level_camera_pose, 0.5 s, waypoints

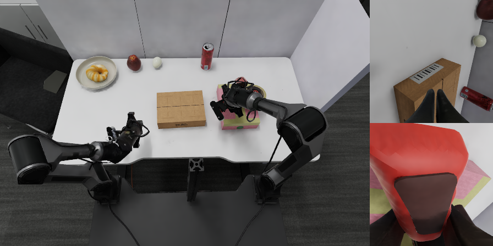R 201 815 516, 12 89 43, -48 -33 82, 32. L -181 810 415, 12 62 77, -7 -77 63, 0. Camera 934, 1 89 46, 100 -1 0
R550704379512589543452467582032 L455702354512562577493423563000

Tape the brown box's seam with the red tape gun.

R550701380511589545452466580000
